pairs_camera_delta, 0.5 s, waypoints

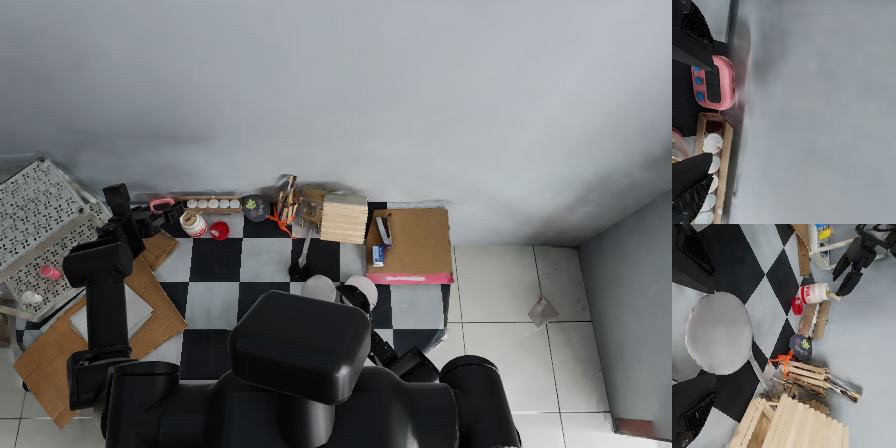R -37 190 1262, -63 -51 59, 74 -62 25, 81. L -470 -56 1329, 14 -43 89, 97 -10 -20, 82. Camera 1322, -1 -33 -95

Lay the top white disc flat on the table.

R: position x=-149 y=+28 z=+33 rotation rx=+0.2 ry=-3.9 rz=-22.1 grip=-2 | L: position x=+0 y=+0 z=+0 rotation rx=-0.1 ry=+0.0 rz=+0.0
